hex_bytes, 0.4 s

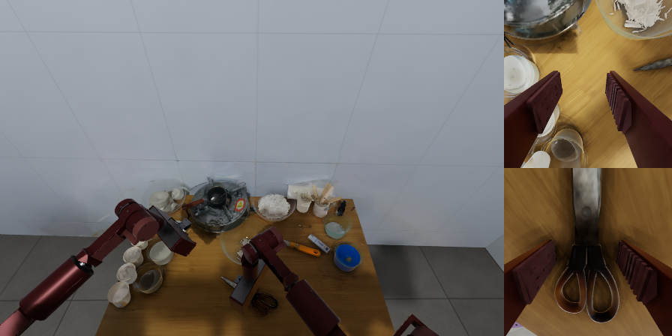R -5 878 297, 1 100 0, 51 0 86, 54. L -219 737 424, 26 93 26, 71 0 -70, 39. Base. Camera 892, 0 69 73, 100 0 0

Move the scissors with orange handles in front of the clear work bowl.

7F17E77307FF7FB7EE6B0800800800800800800913800800800
